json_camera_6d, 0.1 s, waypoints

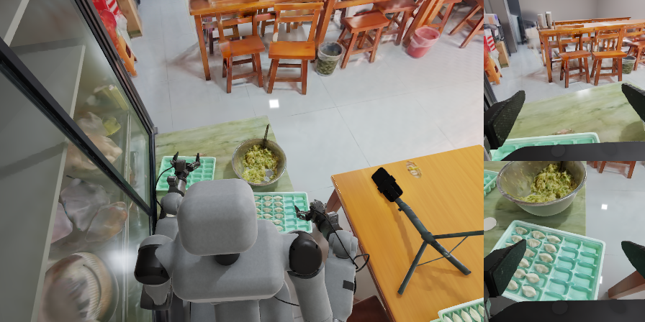R 294 197 1200, -23 -33 91, 95 -26 15, 100. L -268 -45 1287, 10 -76 64, 99 5 -9, 100. Camera 1380, -3 -52 -85
{"right": {"position": [0.294, 0.197, 1.200], "rotation": [-0.188, -0.906, -0.379, 0.954, -0.260, 0.148], "gripper": 0.100}, "left": {"position": [-0.268, -0.045, 1.287], "rotation": [-0.040, -0.650, -0.759, 0.995, 0.046, -0.092], "gripper": 0.100}}

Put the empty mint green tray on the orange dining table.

{"right": {"position": [0.294, 0.197, 1.200], "rotation": [-0.188, -0.906, -0.379, 0.954, -0.260, 0.148], "gripper": 0.100}, "left": {"position": [-0.284, -0.159, 1.189], "rotation": [-0.101, -0.419, -0.902, 0.993, 0.015, -0.118], "gripper": 0.100}}
